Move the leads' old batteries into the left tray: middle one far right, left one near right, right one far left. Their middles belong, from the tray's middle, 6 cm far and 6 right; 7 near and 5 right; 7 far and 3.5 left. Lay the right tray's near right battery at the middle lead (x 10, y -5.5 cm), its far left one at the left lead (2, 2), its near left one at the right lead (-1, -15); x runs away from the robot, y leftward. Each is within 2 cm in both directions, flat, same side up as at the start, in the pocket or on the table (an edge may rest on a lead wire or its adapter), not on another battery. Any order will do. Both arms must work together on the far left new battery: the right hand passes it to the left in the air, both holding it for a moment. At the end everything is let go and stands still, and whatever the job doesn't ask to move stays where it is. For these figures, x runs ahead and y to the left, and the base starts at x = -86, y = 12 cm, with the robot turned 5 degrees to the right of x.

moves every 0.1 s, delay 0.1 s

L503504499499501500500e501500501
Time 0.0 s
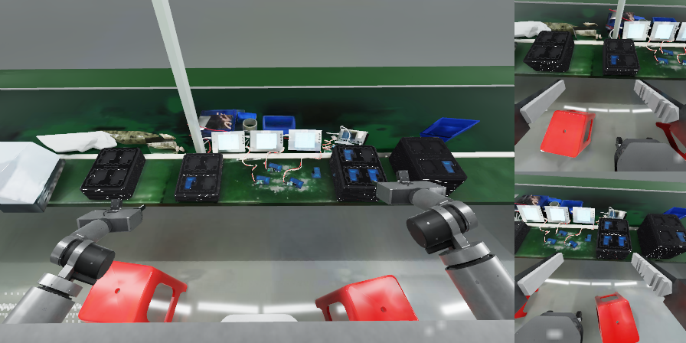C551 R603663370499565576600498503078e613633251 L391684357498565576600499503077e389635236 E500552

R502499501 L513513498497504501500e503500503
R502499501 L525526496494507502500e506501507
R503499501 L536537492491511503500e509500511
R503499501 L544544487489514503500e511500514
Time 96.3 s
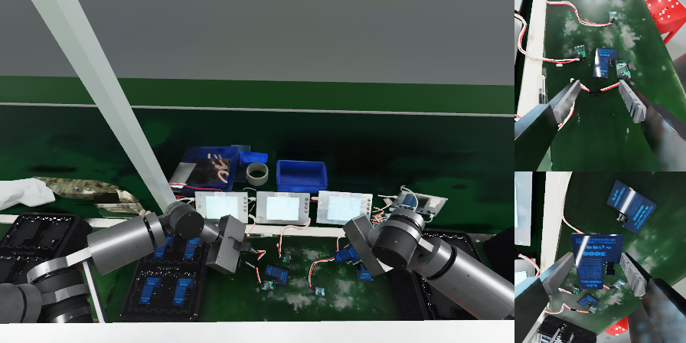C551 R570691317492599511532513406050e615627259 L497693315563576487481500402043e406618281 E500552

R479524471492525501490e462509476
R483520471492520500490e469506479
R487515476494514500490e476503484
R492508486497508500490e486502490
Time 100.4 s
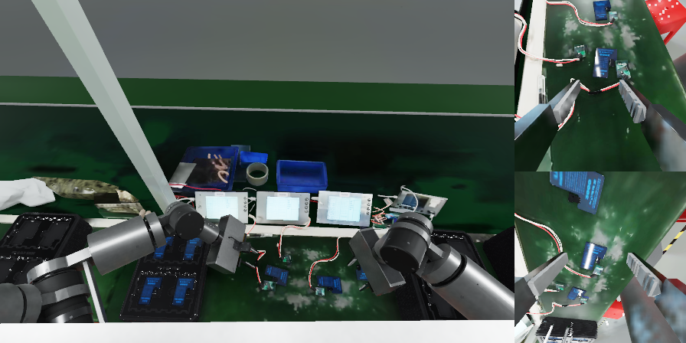C551 R573686302488599494530498405066e617627255 L497693315563576487481500402043e406618281 E500552

R533458488501473502500e535487508
R527468488501477501500e527489505
R518481492501486500500e516493503
R507493497500495500500e506497501
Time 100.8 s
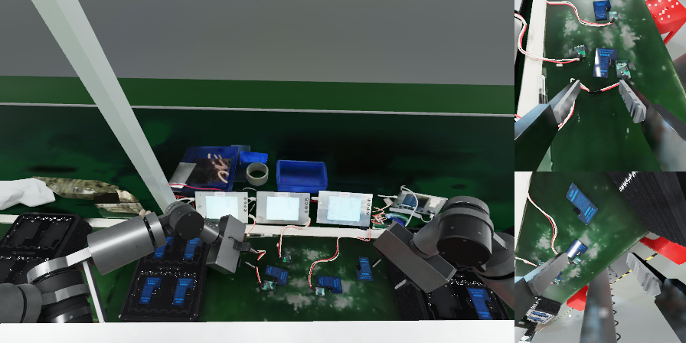C551 R585671298488599491562500422066e630623259 L497693315563576487481500402043e406618281 E500552

hold
hold
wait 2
R502501502501498500500e503499501
R507501506502493499500e512493505
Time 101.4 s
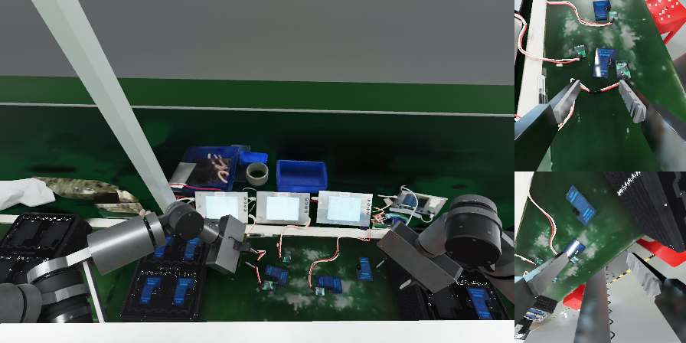C551 R587669297489599491564501424066e632621259 L497693315563576487481500402043e406618281 E500552

R515501510504486497500e523485510
R524502512505480496500e533476512
R533504512504476496500e540468511
R542506508502475495500e543461509
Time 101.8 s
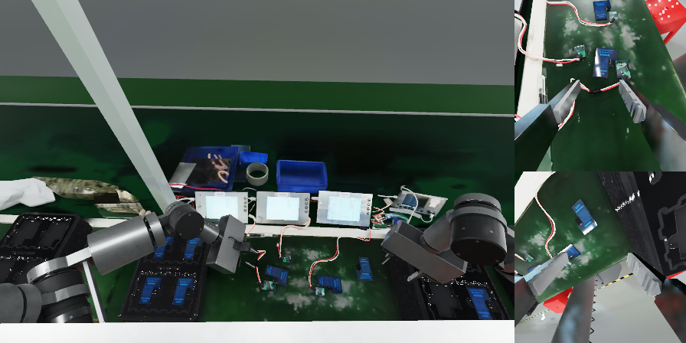C551 R594670302494600495581502442066e642614263 L497693315563576487481500402043e406618281 E500552

R550507502500476495500e545455505
R558507496497479495500e544451498
R562506489496483496500e540449491
R563504483495486499500e537450483
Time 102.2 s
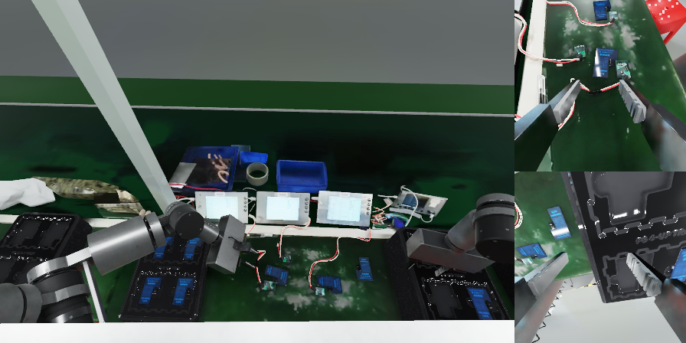C551 R615673301503600493597496475066e660595263 L497693315563576487481500402043e406618281 E500552

R560502478495491501500e531453477
R554501476496496502500e525459473
R545500476498498503500e519466472
R535500479499500504500e514473474
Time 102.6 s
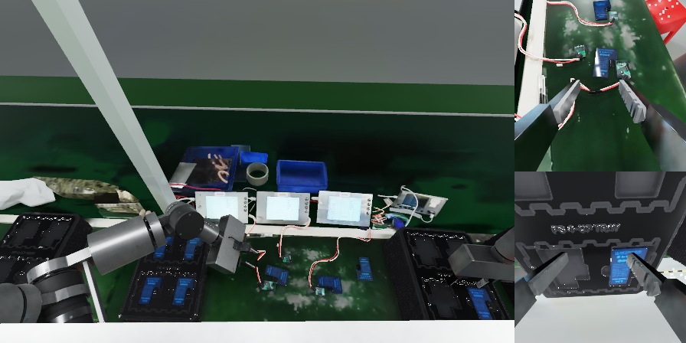C551 R639674292502599486599496489066e673577255 L497693315563576487481500402043e406618281 E500552

R525500484500502503500e509481480
R514500490e505490487
R505500496e502497495
hold
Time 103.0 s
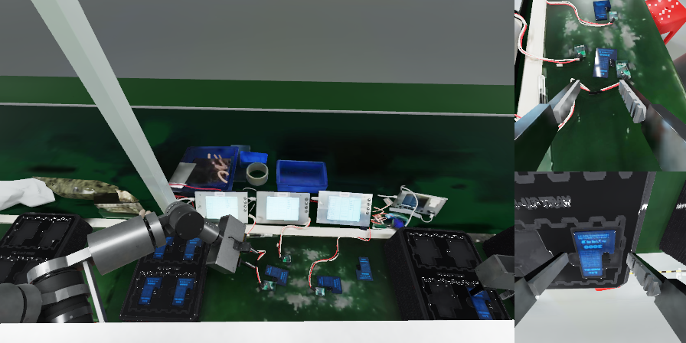C551 R648674286499599486599499488066e676569247 L497693315563576487481500402043e406618281 E500552

hold
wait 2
R500506501500498501500e499503502
R499516501500496501500e497508506
R498518500500496500500e497509507
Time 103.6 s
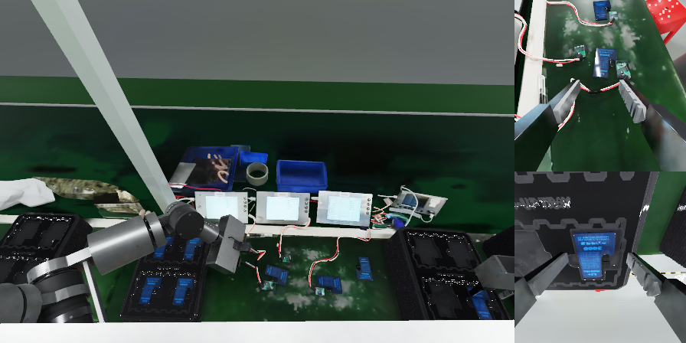C551 R648676287498599486599500490066e676569248 L497693315563576487481500402043e406618281 E500552

R499510500e498506504
R500503500
hold
hold
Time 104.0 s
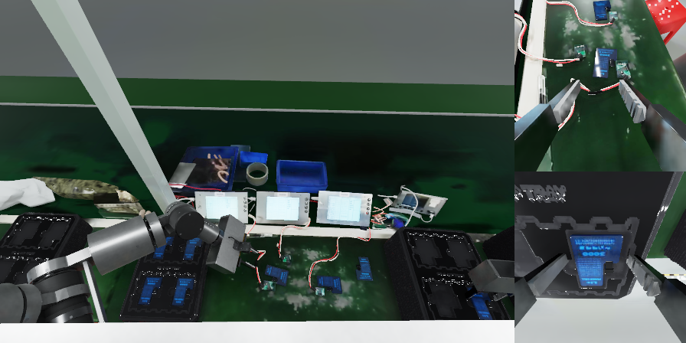C551 R647680286499599486600500492066e676571249 L497693315563576487481500402043e406618281 E500552

hold
R500501500
R500502500
R500502500500500500469
R500501500500500500469
R500501500500500500485
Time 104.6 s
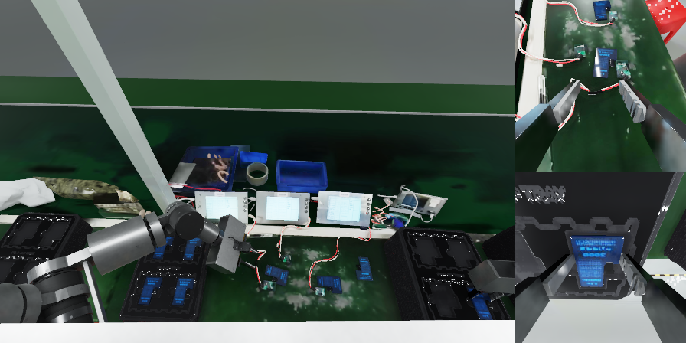C551 R647680286499599486600500492050e676571249 L497693315563576487481500402043e406618281 E500552

R500501500500500500485
R500501500500500500485
R500495500
R500488500
R500486500
R500489500
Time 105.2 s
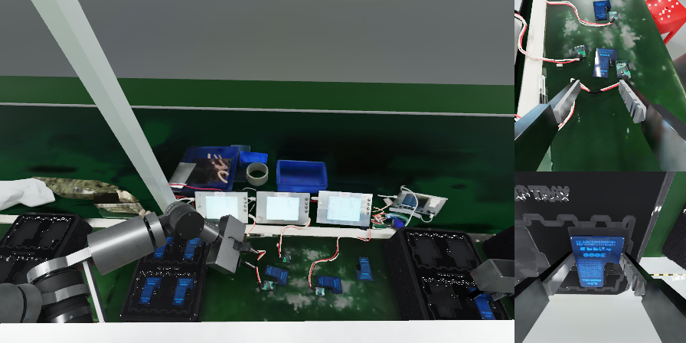C551 R647677286499599486600500493050e676571248 L497693315563576487481500402043e406618281 E500552

R500495500
hold
hold
hold
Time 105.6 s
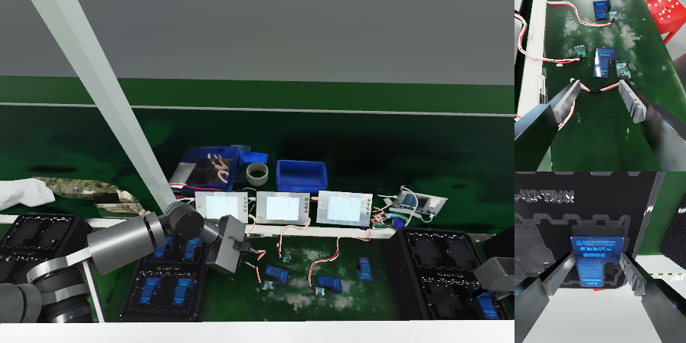C551 R648675286499599486600500493050e676570248 L497693315563576487481500402043e406618281 E500552

R497500503e499503504
R488500510500501499490e496509512
R475500519500503498490e491518522
R463500526500504498490e486526529
R452499528501506499490e480533533
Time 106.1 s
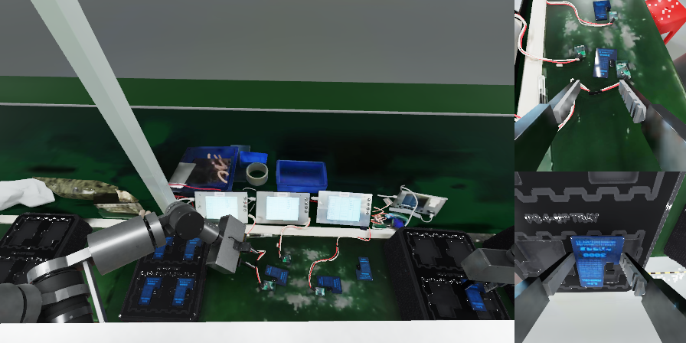C551 R640674292500599486599498489050e673575254 L497693315563576487481500402043e406618281 E500552

R444497528501508499490e475537532
R440495524501510500490e469539531
R439494518501512502490e467538525
R443494512500513502490e466536520
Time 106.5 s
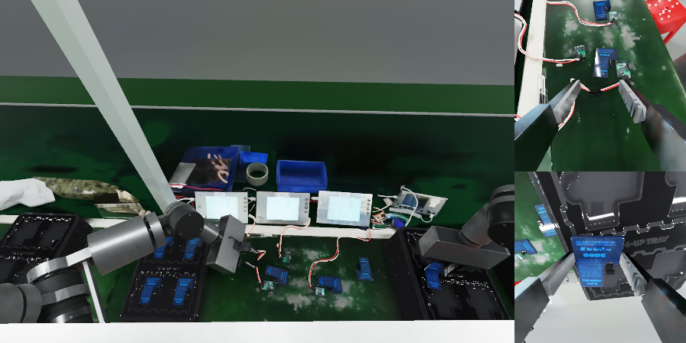C551 R617672303499599488596498474050e662590266 L497693315563576487481500402043e406618281 E500552

R451494507499512502490e468531515
R462494503499509503490e475523509
R477497501500505502490e485514504
R492500500e494506501
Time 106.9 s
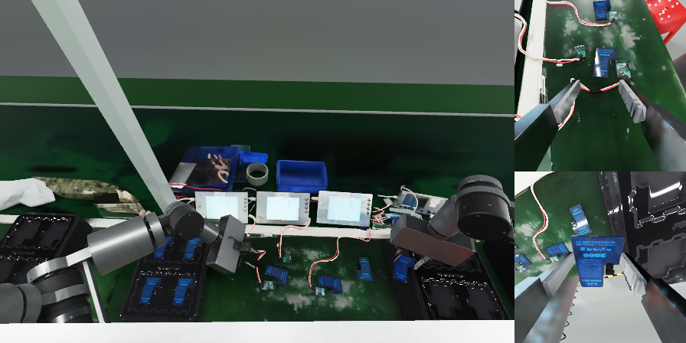C551 R599669305494599487591500459050e651601272 L497693315563576487481500402043e406618281 E500552

hold
hold
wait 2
R497502501499502500490e497501502
R487508504498506501490e491504506
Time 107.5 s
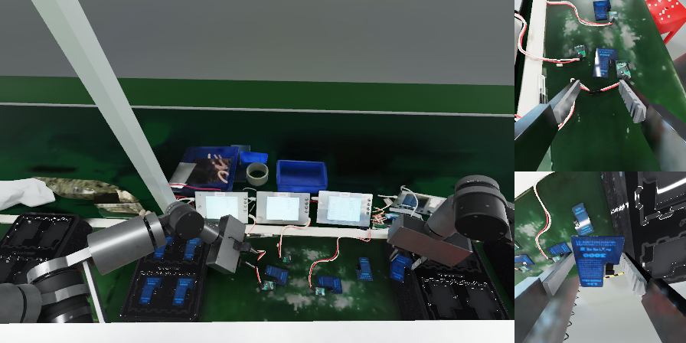C551 R598670306494599487590500457050e649602273 L497693315563576487481500402043e406618281 E500552

R475517507497511502490e483507511
R464524510496515502490e475509516
R455528512496519501490e467510519
R449531514496522500490e460510521
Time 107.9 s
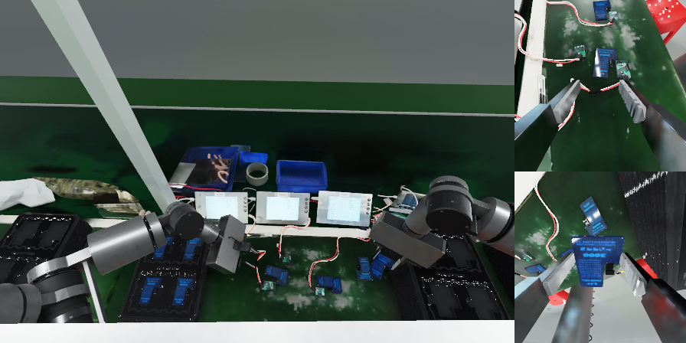C551 R586678309489598484580499440050e641605277 L497693315563576487481500402043e406618281 E500552

R446533515496524499490e455508521
R444533516497525498490e451506520
R445531518499525497490e448504517
R448527520501524497490e448501514
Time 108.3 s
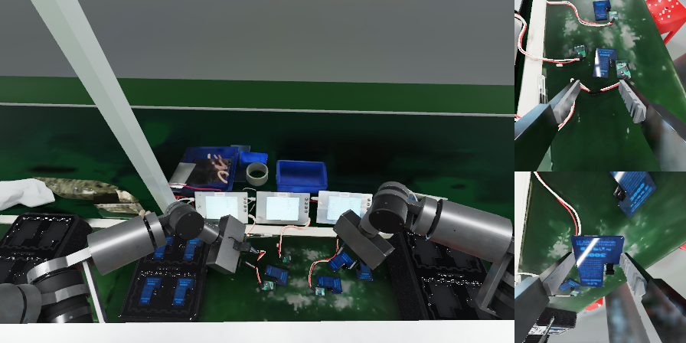C551 R564692315486598484551494414050e622608285 L497693315563576487481500402043e406618281 E500552

R451522521502523497490e450498511
R456516521504521498490e453497507
R462511520505518499490e460496504
R470507518504515499490e466495502
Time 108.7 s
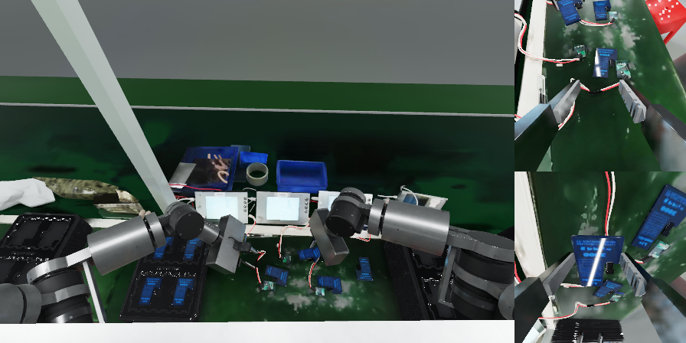C551 R544701324485599493519495402050e602607289 L497693315563576487481500402043e406618281 E500552

R478504514504511499490e474496501
R487502508503506500490e486498500
R495500503e495499500
hold
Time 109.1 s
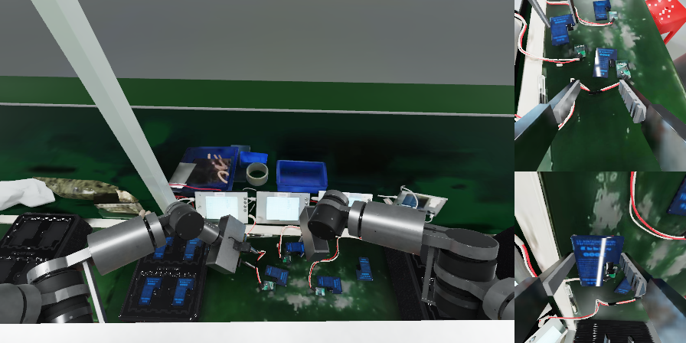C551 R537702329485599499505500400050e593606290 L497693315563576487481500402043e406618281 E500552

hold
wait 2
R500507501
R500513502
R499514502
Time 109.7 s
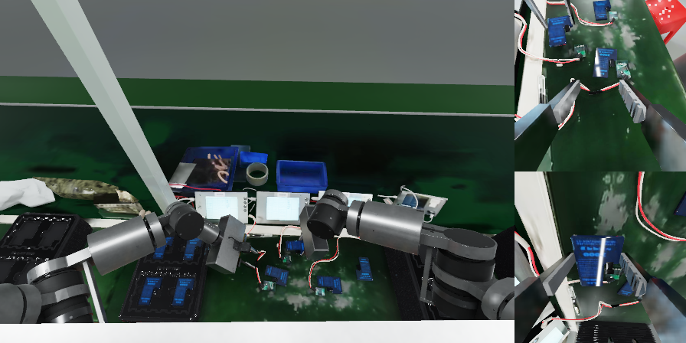C551 R537703330486599500505501400050e591606290 L497693315563576487481500402043e406618281 E500552

R499511501
R499508500
R499508500
R499505499500500500517
